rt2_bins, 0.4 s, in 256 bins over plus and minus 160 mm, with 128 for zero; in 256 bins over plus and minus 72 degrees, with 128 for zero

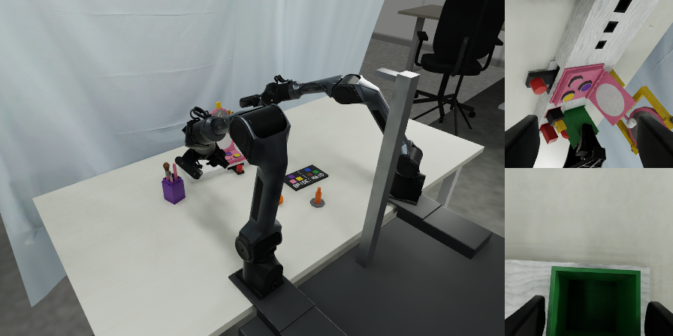R 520 -79 87, 50 -3 -86, -6 -100 0, 60. L 367 199 167, 62 -44 -66, 79 35 50, 60. Camera -481 634 722, 69 -48 -54, -58 -82 0

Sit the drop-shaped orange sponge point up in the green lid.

0 112 134 171 123 110 145 57 128 128 128 128 128 128 99
